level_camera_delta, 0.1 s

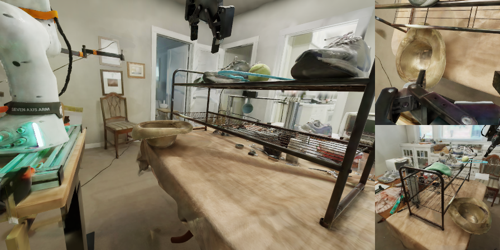R 38 -130 470, 0 78 63, 61 50 -62, 89. Camera 275, 1 21 98, 100 -5 0

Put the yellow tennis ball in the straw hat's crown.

R544490496480491495501
